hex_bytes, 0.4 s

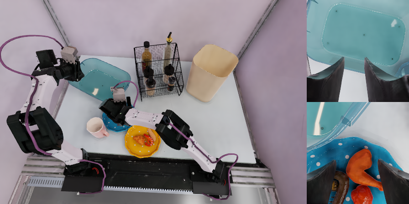R -165 827 462, -9 55 83, 99 0 11, 66. L -371 658 561, 23 59 77, 96 -1 -28, 30. Camera 864, 2 86 51, 100 -2 0

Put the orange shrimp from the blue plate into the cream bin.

7F47FD806800800800385800800800800800800A7F
